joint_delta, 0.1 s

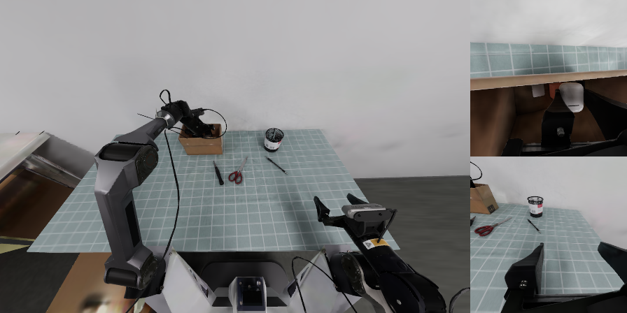R joints -2 1 1 8 25 -12, 175 -287 125, 93 1 -37, 5 -100 8, 100. L joints -6 126 -109 -15 56 1, 521 181 84, 31 -26 -91, -8 -97 25, 43. Camera 19 30 564, 61 1 -79, 0 -100 -2

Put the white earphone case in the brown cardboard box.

R500500500500500500501 L505505518498477509457
